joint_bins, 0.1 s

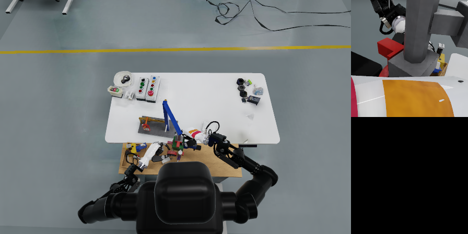R joints 35 -30 46 112 -74 21 -25, 331 -1 221, -38 84 -38, 88 46 13, 20, tips -70 114 181, -80 164 200, -69 120 144, -87 119 134, -108 124 126. L joints 9 33 -47 -116 96 18 0, 281 53 179, -6 -99 -8, 100 -6 2, 26, tips -1 142 170, 5 192 183, 17 144 132, 32 153 122, 53 161 116. Camera -15 8 1237, 44 1 -90, 1 -100 -1

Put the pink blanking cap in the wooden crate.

128 128 128 128 128 128 128 11 128 128 128 128 128 128 128 128 128 128 128 128 128 128 128 128 130 127 128 126 128 127 86 128 128 128 128 128 128 128 128 128 128 128 128 128 128 128
